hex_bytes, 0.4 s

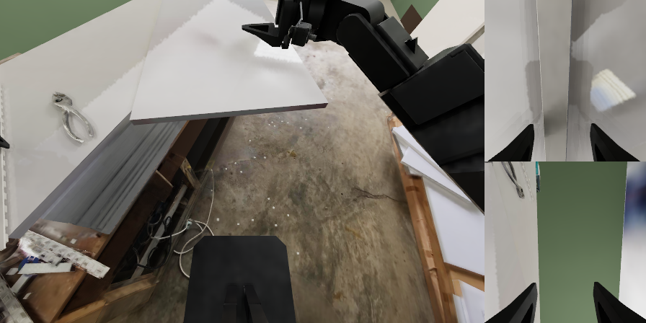R 16 117 410, -100 1 0, -1 -100 -1, 47. L -544 295 189, 0 100 -4, -79 -2 -62, 47. Base. Camera 513, 3 87 50, 100 -3 0

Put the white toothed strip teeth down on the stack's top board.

8008008008008008008447EA8295359636627CF84D800800800
